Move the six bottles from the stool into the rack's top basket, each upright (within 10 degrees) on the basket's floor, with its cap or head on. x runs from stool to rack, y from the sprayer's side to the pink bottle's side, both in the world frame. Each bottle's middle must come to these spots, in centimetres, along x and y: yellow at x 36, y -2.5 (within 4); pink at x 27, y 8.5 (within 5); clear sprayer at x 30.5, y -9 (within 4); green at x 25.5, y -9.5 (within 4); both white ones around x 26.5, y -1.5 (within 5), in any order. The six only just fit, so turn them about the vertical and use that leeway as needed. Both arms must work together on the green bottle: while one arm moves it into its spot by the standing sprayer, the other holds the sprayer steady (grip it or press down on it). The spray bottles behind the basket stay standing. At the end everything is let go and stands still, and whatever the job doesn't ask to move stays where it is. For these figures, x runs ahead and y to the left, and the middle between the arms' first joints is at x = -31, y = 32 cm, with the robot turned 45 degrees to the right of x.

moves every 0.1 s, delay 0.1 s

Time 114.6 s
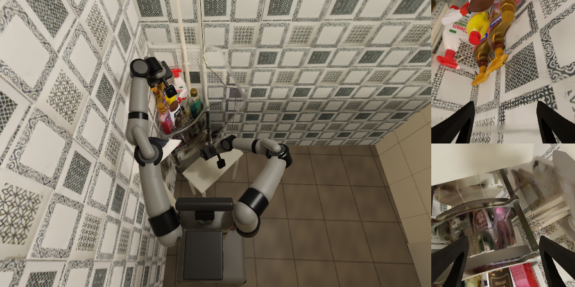C562 R490797385457589514423472442069e562696342 L435687432470586541421502438059e446665331

R561532420472507486500e514499488
R555513409468509486500e512494487
R568514382461510484500e516496484
R550502408470508489500e514498486
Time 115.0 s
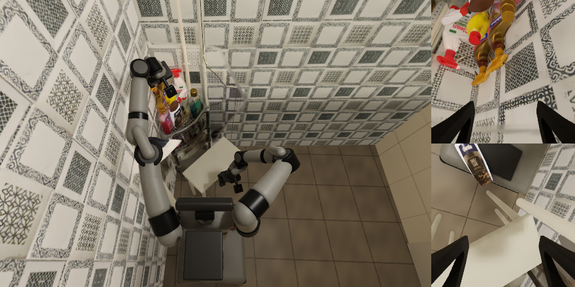C562 R519812344478593471410469468069e567696337 L435687432470586541421502438059e446665331

R520493453484504495500e507498492
R505495485495501498500e502498497
R500498497
hold
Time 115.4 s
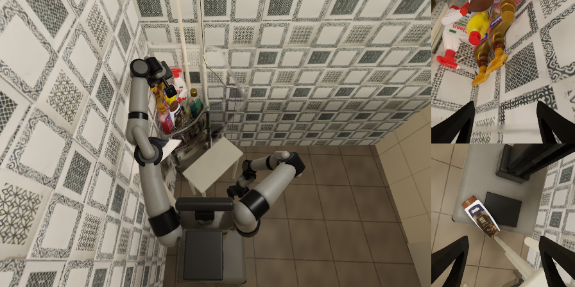C562 R528811326483587453407471480069e571696334 L435687432470586541421502438059e446665331

hold
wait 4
R500506499500506499521
R501512499499512497521
R502513499499513497513
